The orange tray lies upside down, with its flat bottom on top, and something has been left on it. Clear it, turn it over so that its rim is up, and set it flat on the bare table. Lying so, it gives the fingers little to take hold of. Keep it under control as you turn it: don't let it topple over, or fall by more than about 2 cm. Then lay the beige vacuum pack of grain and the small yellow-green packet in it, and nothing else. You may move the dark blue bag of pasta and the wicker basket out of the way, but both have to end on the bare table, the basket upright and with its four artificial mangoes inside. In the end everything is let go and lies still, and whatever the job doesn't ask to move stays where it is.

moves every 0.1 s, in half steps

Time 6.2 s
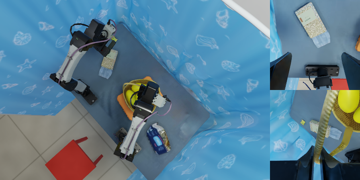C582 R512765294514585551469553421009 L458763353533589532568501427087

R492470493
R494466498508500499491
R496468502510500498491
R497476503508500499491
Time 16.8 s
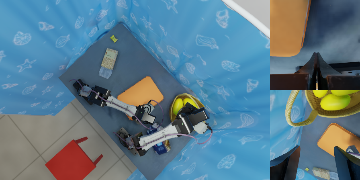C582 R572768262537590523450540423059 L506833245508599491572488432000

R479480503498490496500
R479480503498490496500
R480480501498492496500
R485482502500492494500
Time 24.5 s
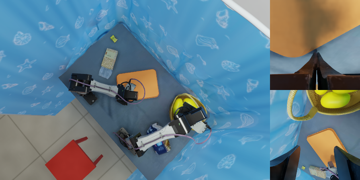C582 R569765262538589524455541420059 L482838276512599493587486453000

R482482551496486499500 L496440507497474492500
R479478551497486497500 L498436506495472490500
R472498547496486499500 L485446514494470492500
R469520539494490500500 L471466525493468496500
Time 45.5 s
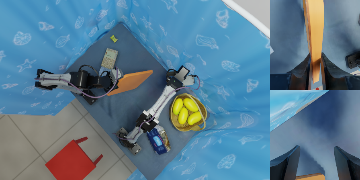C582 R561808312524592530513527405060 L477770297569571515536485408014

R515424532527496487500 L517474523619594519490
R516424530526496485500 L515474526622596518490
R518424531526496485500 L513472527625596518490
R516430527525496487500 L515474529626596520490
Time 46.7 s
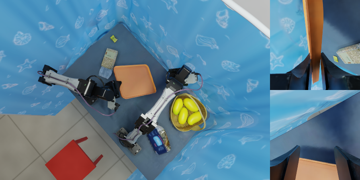C582 R563797316530585542517539409060 L482779300567572521431570482014

R497516497 L573526508506502481490
R497514497 L579544510503500484490
R498508499 L566528507503498484490
R498506499 L569522507502500483490
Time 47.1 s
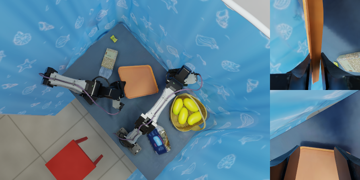C582 R563798316530586542517538409060 L488789301566572521430569483014

R499504502 L576524508501500480490
L580540514501498480490
L567528511503498484490
L540526500503498481490
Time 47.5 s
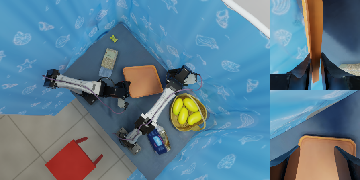C582 R563798316529586541517538409060 L494797303568570521432571483014

L509538492503500484490
L489554491503498487490
L477564490502498491490
L469576489
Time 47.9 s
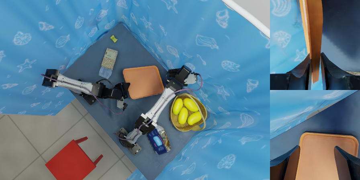C582 R563798316529586541517538409060 L493805302573565521437576484014

L464586490
L465590491
L471588493
L476580495503494500490
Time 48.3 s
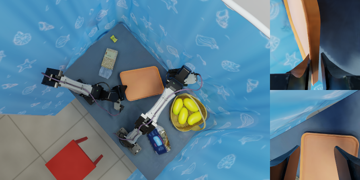C582 R563798316529586541517538409060 L487818300573565520437576484015

L483558498503494500490
L489550501503494500509
L489550504503494503500
L487556502503496505500
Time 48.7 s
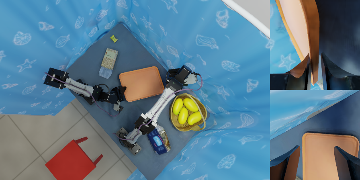C582 R563798316530586542517538409060 L486825299574564520438577484016

R500506500 L487548502503496503500
R500506497 L490538502
R498506499 L489536504502496504514
R498504499 L489534504502496504500
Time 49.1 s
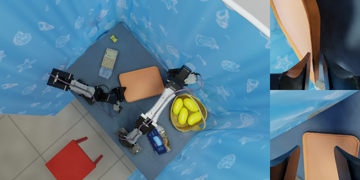C582 R563798316530586542517538409060 L485831300573565521437576485025

R498504499 L493530502
R500504497 L504518498498496496491
L508512497498496493491
L508508497498496493494
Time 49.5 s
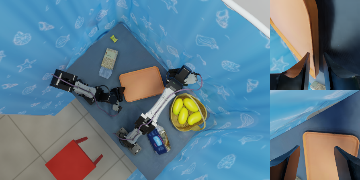C582 R563798316530586542517538409060 L483835300571567521435574486022

L508502497498496493500
L508498497498494493500
L508498497498494493500
R498504499 L507498498500494494500
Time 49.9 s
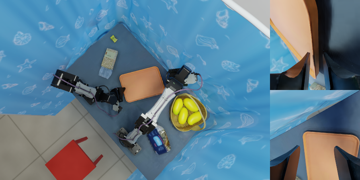C582 R563798316530586542517538409060 L484835299572566521435575485022

L507498501500494494500
L506496502500494494500
L505496504501496496500
L502496504
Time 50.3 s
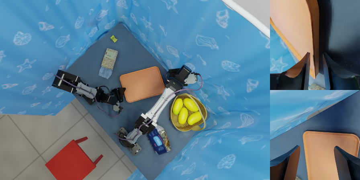C582 R563798316530586542517538409060 L484835299573565521437576484022

L502496504
L500498503
hold
hold
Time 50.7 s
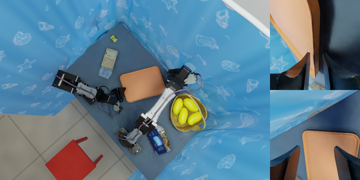C582 R563798316529586541517538409060 L484835300573564522438577484022

hold
hold
R504470498504502495527 L499498502499500504510
R508440494508506494527 L497494503498500509510
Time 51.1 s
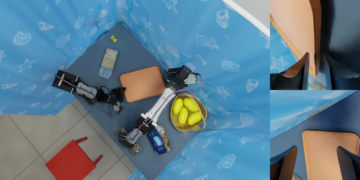C582 R563799316529586541517538409077 L484835300573564522438577484028

R509422492511508491517 L496494502498500511507
R523398486517510486500 L491494498496502517510
R535386475520512483500 L490494496493502520510
R540382466520512480500 L488494495493502520506
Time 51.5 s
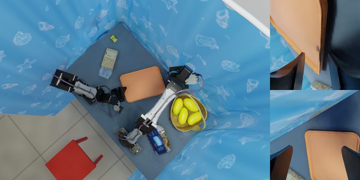C582 R565794315531585542514540409086 L484833300570567523434574484041

R547366456523512477500 L477500493492502525500
R550356451525512474500 L468504491491502529500
R546362453524510476500 L468504491488502529500
R530386465518506479500 L455500488488502532500
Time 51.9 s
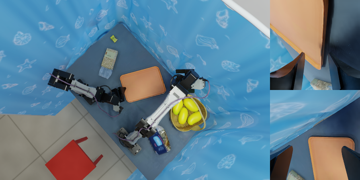C582 R572785310538581545510544411086 L483832299566572521430569483041

R513412479514502483500 L441494486488500535500
R499430489510498485500 L445472505491496535517
R498434490510498485500 L455454524495492536517
R498434490510498485500 L460446537500490537511
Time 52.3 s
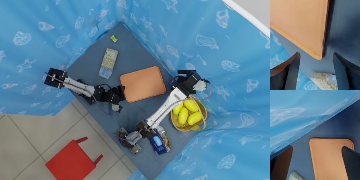C582 R574782308540579545509546412086 L480825300557579522424561477057

R498432490512498486500 L456464560501490538500
R497440492511498488500 L450484573501492538500
R501456496506498490500 L448494584501496538500
R506478500502498494500 L460496552498504530500
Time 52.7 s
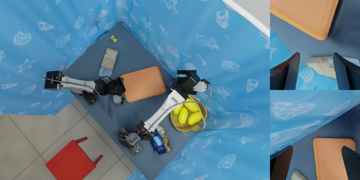C582 R573773307544575549513549414086 L477821314544584530421553469058

R507498501 L471494549495506527500
R506510500 L474496551492506527500
R504516498 L474498570493502529500
R503516500 L478502547492506525500
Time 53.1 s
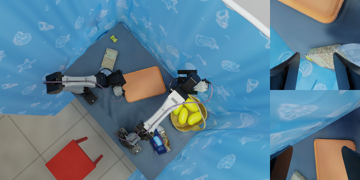C582 R573772307545574550514550414086 L475819326536587533419547465058

R502516501 L477506541489508525500
R502514501 L479504548486506525500
R502514501 L478500565486502525500
R502514501 L479502545486506522500
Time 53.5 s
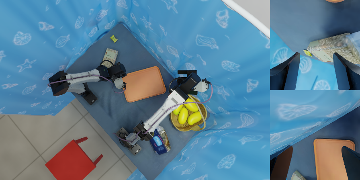C582 R573772307545574550514549414086 L474819338528590534418541460058

R503512503 L480502538484508521500
R503512503 L479504543482506521500
R503512503 L477502560480500523500
R502508501 L479504540483502520500
